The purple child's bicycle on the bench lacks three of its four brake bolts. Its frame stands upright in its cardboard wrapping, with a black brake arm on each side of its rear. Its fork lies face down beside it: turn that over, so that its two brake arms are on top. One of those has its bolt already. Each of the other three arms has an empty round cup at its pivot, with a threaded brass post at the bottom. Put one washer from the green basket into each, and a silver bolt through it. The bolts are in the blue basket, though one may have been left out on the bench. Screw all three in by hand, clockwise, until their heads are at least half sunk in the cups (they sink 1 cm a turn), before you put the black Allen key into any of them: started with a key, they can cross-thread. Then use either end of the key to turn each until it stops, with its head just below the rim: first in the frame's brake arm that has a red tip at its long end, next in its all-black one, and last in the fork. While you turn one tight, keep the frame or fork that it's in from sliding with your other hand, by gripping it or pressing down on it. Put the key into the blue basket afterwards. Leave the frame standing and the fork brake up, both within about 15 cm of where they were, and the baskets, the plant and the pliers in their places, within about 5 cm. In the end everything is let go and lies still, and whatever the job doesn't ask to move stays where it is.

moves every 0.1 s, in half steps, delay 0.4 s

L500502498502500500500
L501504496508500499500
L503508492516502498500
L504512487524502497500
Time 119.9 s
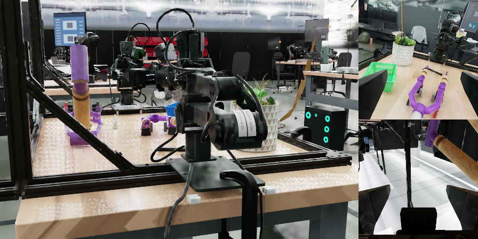C510 R472518503427499568432501427080 L469518617550500413414486451080

L504518481530504496500
L505524479536506497500
L509530475540506499500
L508536471542508498500
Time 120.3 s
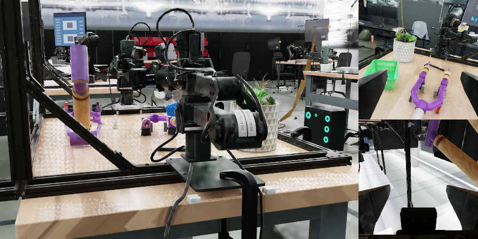C510 R472518503427499568432501427080 L469519615549506413414491451080

L512542468544510500500
L514550468547512502500
L514554468545514504500
L512558468543514504500
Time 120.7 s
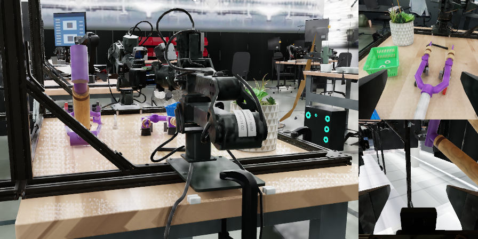C510 R472518503427499568432501427080 L471525610545531416411506454080

L514564472541512506500
L513562474535512507500
L513560480531512508500
L510554485527512508500
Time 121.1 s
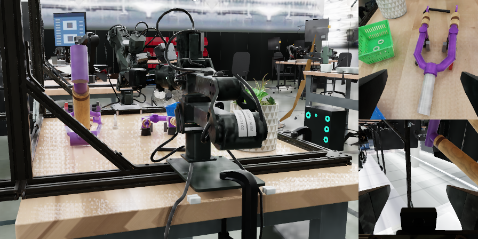C510 R472518503427499568432501427080 L473536604538556426408516465080

L508546487523510507500
L507534491515506506500
L503520494509504505500
L502508498
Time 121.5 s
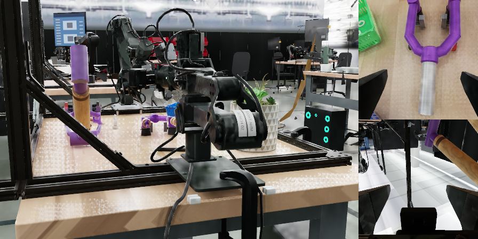C510 R472518503427499568432501427080 L476548600528574439404518478080

hold
hold
hold
hold
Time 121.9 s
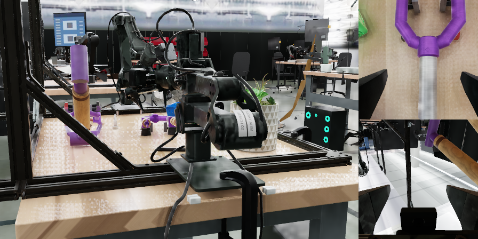C510 R472518503427499568431501427080 L476555598523581446403516483080

L500514500
L496540503
L495546505
L499528504
L500508502
hold
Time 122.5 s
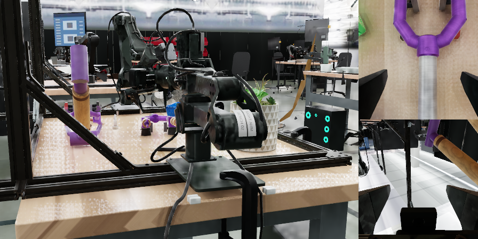C510 R472518503427499568432501427080 L476557598522581446403516484080

hold
hold
hold
hold
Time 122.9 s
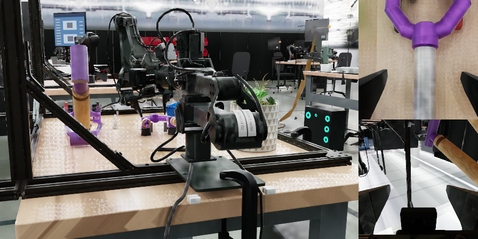C510 R472518503427499568431501427080 L476561599522581446403516484080

L502502498
L503506495
L503508494
L501508494
L501506494
L501502496
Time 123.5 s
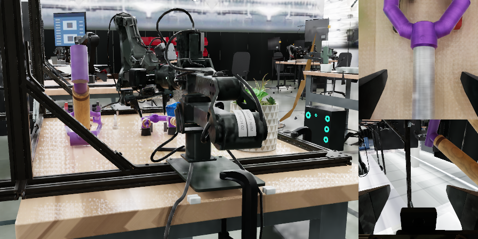C510 R472518503427499568431501427080 L476562599522581446403516484080

L502500498500502498460
L502500498500502498460
L500500500500500500460
L500500500500500500460
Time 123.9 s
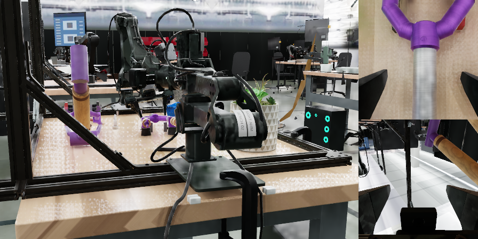C510 R472518503427499568431501427080 L476563598522581446403516484080

L500498500500500500464
L500500500500500500476
L500498498498500500476
L500498500500500500476
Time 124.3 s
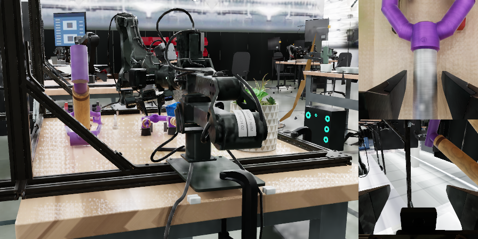C510 R472518503427499568431501427080 L476563597522581446403516485026

hold
hold
hold
hold
L503466492488504500490
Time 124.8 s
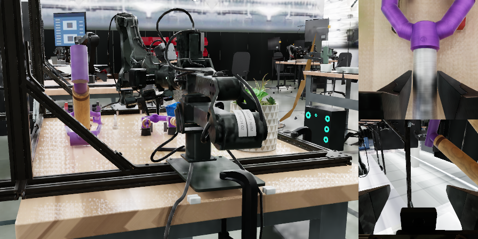C510 R472518503427499568431501427080 L476563597522581446403516485026

L504432483475508497490
L501414478471512498490
L501412476471512498490
L503410475469512498490
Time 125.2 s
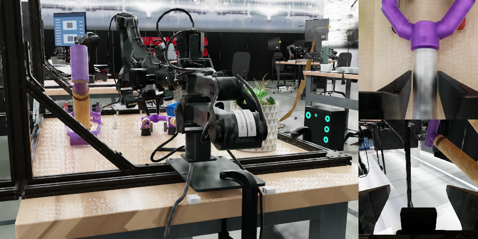C510 R472518503427499568431501427080 L476563597522581445403516484025

L503410475469512496490
L503410475469512496490
L503410477469512496490
L502442486468488531490
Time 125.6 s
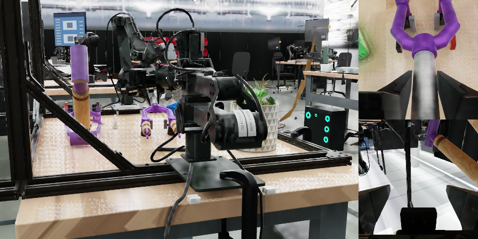C510 R472518503427499568431501427080 L477548593518570430402514488025

L501474492469464565490
L500496498470454587490
L498498498470458589490
L498498498472460591490
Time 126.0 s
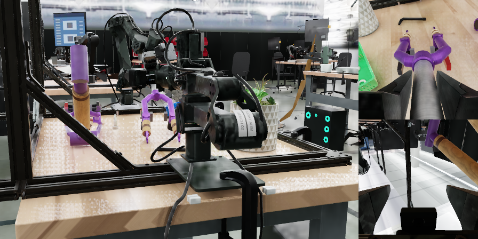C510 R472518503427499568431501427080 L478532589513554417401511491025

L498496498472462591490
L498496498474464588490
L498496498476466590490
L497496496480468592490
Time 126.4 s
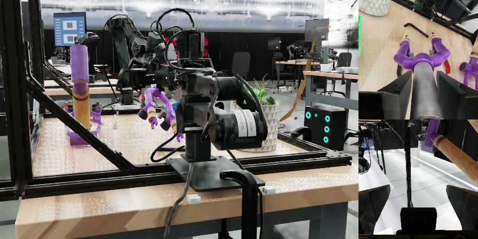C510 R472518503427499568431501427080 L479531589515543411424448462025

L498496498482466593490
L498496498484466591490
L498496498486464593490
L500498500491462594490
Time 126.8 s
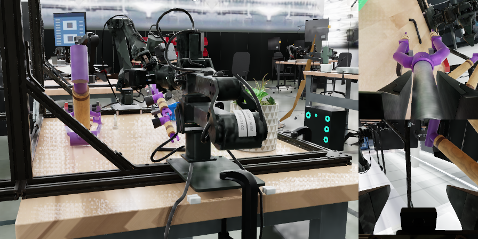C510 R472518503427499568431501427080 L479531590515538409473413459025

L500500500493462594490
L498504500495462594490
L496506501497460593490
L496506501499458593490
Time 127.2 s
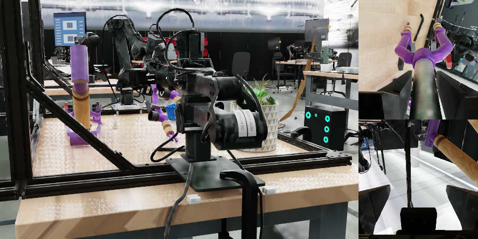C510 R472518503427499568431501427080 L479531589516538409539413471026

L494504501501456593490
L496502499502474556490
L498498498498492518490
hold
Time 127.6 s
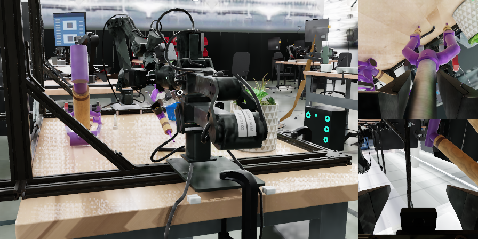C510 R472518503427499568431501427080 L479531590518545413589454494028

hold
hold
hold
L493516505504498501490
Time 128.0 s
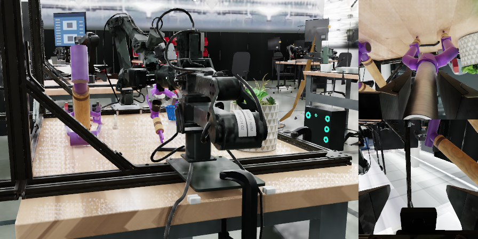C510 R472518503427499568431501427080 L478532590516552416598485509027

L477558527519490507490
L460610558536480513490
L452642589548474512490
L452644607551474505490
L466618606546480500490
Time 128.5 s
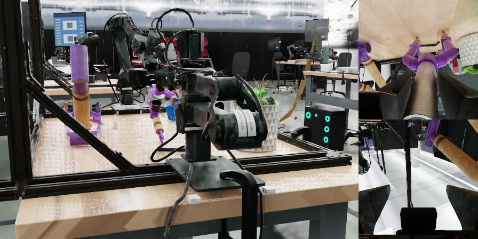C510 R472518503427499568431501427080 L477534591517553417598485510027

L482572575530486496490
L495530535512494496490
L501506508
hold
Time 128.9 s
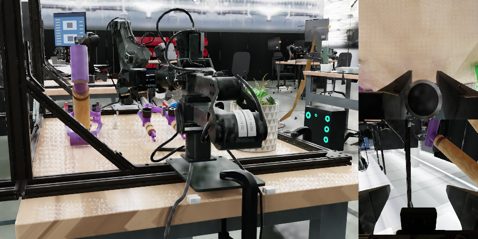C510 R472518503427499568431501427080 L467558609524577441597486521025

hold
hold
hold
hold
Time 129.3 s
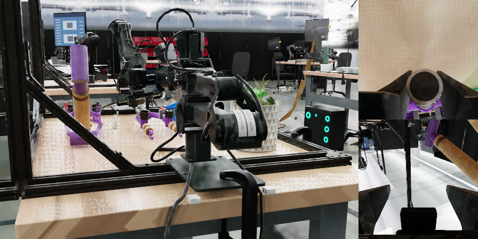C510 R472518503427499568431501427080 L465565616527581448596483523025

L500504500
L500506498
L502510500
L500512500
L500512502
L500510500
L500510500
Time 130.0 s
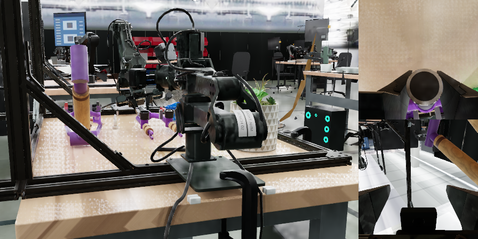C510 R472518503427499568431501427080 L465565615528581448596482523025

L500506500502500502515
L500502500502500500515
L500500500500500500513
L498504502
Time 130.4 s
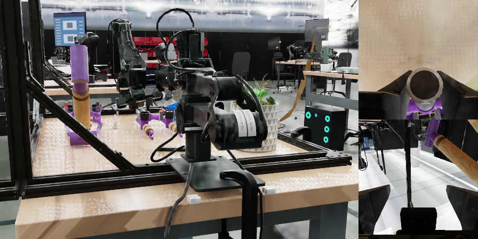C510 R472518503427499568431501427080 L465567615528581448596482523025

L498504502
L496504503
hold
hold
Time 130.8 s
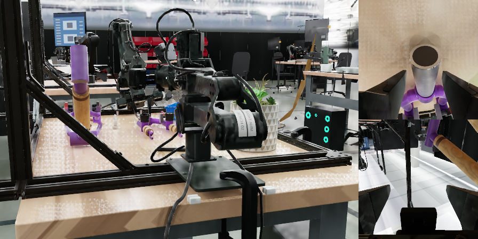C510 R472518503427499568431501427080 L466567615528581448595481523038

hold
hold
hold
L500456502
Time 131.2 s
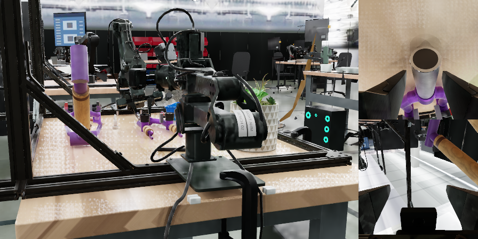C510 R472518503427499568431501427080 L465568615528581449596482523038

L500410500
L500386502500500500494
L500382502500500500494
L500426500513536476494
L500474500525574450500
L500500500532594437500
L500500500532594437500
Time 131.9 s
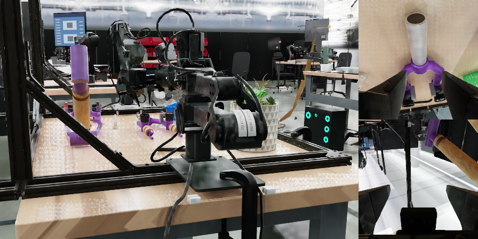C510 R472518503427499568431501427080 L465551615528581449596482523035

L500500500532592439500
L500498498532592439500
L500500498519556461500
L500500500506518487500
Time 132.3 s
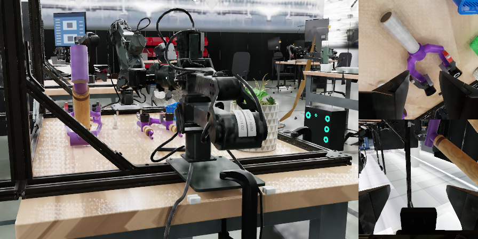C510 R472518503427499568431501427080 L466545615527581448584454472031

hold
hold
hold
hold
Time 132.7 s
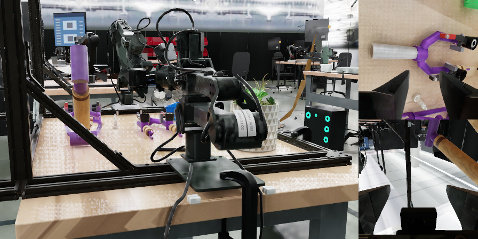C510 R472518503427499568431501427080 L466544615526581448542442430031

L502496498
L505492493502504498500
L511486488507510495500
L516480484511514492500
L523474477515516490500
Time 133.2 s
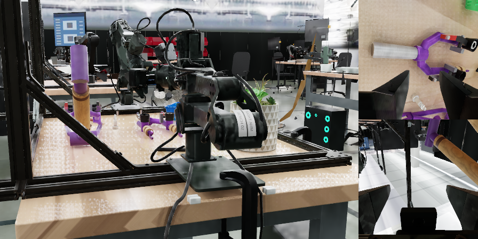C510 R472518503427499569431501427080 L466544615527581448543442431031

L528470470517520490500
L534466465520524487500
L541468460524528487500
L545472458524532487500
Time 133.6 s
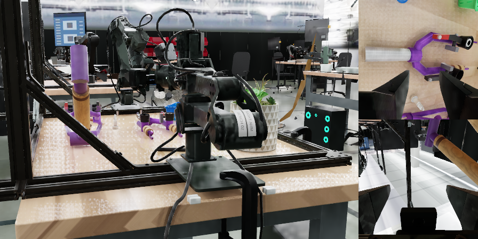C510 R472518503427499569431501427080 L469541612526583451536444425031

L554474454525532489500
L558478452527536488500
L562484451527538490500
L566492451527540492500
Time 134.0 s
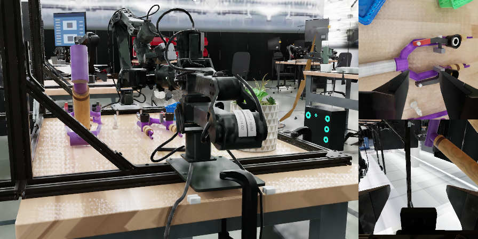C510 R472518503427499569431501427080 L478534603525588459514455412031

L570500454527540492500
L573508458525542494500
L574518464524542497500
L572524468522540499500
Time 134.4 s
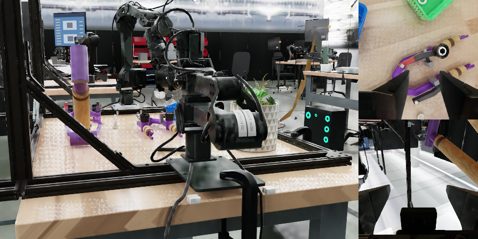C510 R472518503427499569431501427080 L488531594521592469491470405031

L571532472522540499500
L568534479520538501500
L561538486518538502500
L557538492514534502500
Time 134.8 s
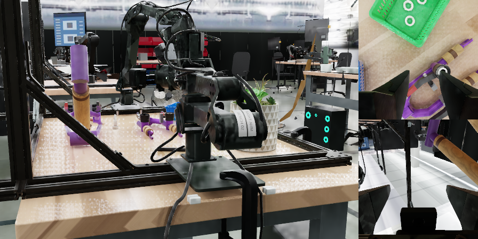C510 R472518503427499569431501427080 L503533586516596479463486408031

L550542495513532504500
L542536498511528505500
L534534501509524505500
L527530502506518503500
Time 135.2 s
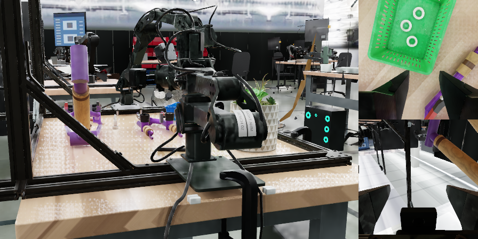C510 R472518503427499569431501427080 L516541582510599488440497420031

L520522501505514503500
L512514500504508501500
L504504499
hold
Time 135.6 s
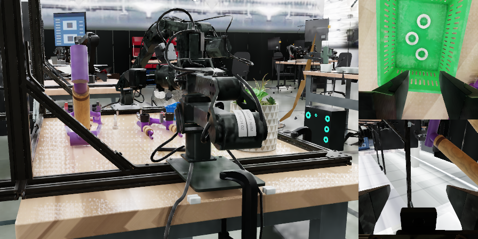C510 R472518503427499569431501427080 L524548581505600493427499432031

hold
hold
hold
hold
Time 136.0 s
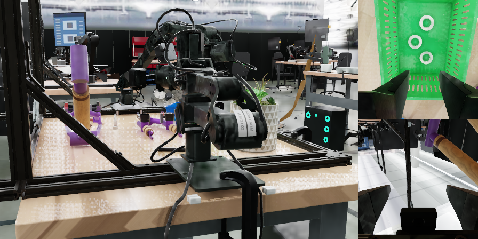C510 R472518503427499569431501427080 L526551581503600495424499436031

hold
L499534496500500502500
L497594490505502505500
L493614491507504507500
L494568497505502503500
L498516500
hold
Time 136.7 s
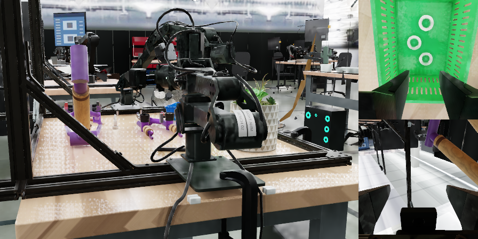C510 R472518503427499569431501427080 L526555581503600495423499436031

hold
hold
hold
L500504498
